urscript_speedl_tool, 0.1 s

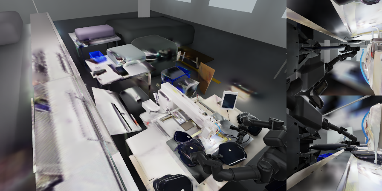R 1015 1373 854, -59 1 -81, 1 100 0, 52. L 768 1370 710, 99 0 14, 0 -100 0, 11. Camera 1529, 0 64 77, 100 0 0

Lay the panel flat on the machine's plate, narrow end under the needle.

speedl(in_tool([-0.001, 0.000, 0.027, 0.00, 0.00, 0.00]), a=5) # right
rq_move(128) # right
speedl(in_tool([0.000, 0.000, 0.000, 0.00, 0.00, 0.00]), a=5) # left
rq_move(255) # left
